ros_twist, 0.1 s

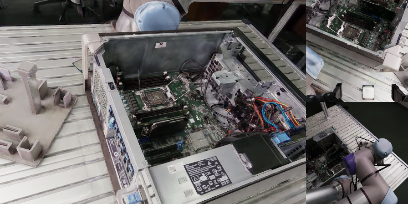R 176 -186 196, 24 10 -97, 39 -92 0, 83. Camera 696 -316 491, -55 39 -74, 36 91 21

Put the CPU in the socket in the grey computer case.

twist: {linear: {x: -0.027, y: -0.067, z: -0.117}, angular: {x: 0.00, y: 0.00, z: 0.00}}
gripper: {position: 0.083}
